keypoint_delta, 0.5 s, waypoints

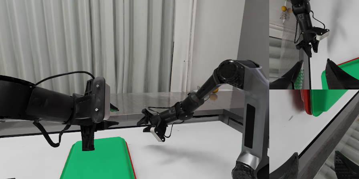R 35 323 651, -76 51 40, -60 -79 -13, 45. L -55 148 362, 60 39 70, 5 86 -51, 31. Camera 434, 0 21 98, 100 0 0

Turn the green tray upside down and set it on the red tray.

done
